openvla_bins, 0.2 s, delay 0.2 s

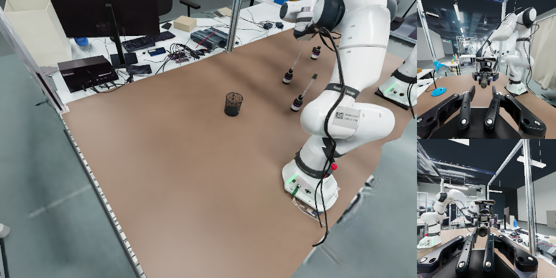R 739 -667 1161, -91 11 -41, -35 -74 58, 27. L 677 -658 1135, 91 -11 41, 35 73 -59, 47. Camera 755, 8 -64 -76

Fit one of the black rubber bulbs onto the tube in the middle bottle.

128 128 128 128 128 128 1 133 128 130 128 128 128 134
